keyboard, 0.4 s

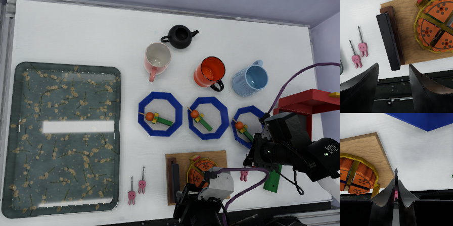R 381 621 -51, -6 100 2, 98 6 -19, 4. L 166 559 -125, 1 84 54, 98 9 -17, 43. Camera 708, 21 97 15, 98 -21 0

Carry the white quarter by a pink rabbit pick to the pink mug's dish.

R> a41 r42 w11 k1 q4 j4 x4 L> d21 r16 s13 i22 e15 j11
